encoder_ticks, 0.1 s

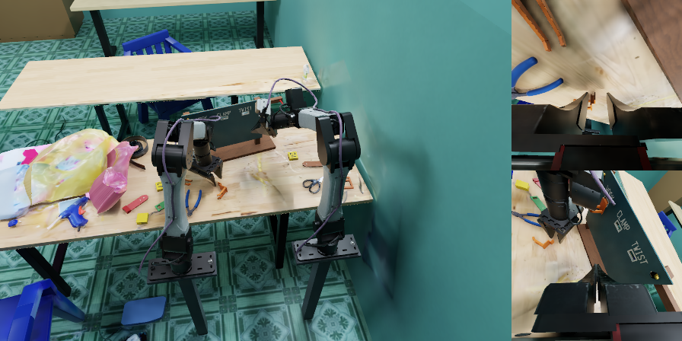R joints 6 99 69 -10 -61 -60, 419 -54 188, 29 91 -31, 91 -16 38, 0. L joints -14 114 76 -48 1 -67, 342 106 27, 7 -4 -100, 79 -61 8, 37. Camera -539 74 974, 69 -10 -72, -14 -99 0
2115,3177,2838,1933,1359,1369,0,1886,3340,2917,1498,2057,1287,37

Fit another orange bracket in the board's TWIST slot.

2115,3177,2838,1933,1359,1369,0,1876,3343,2907,1496,2065,1281,37
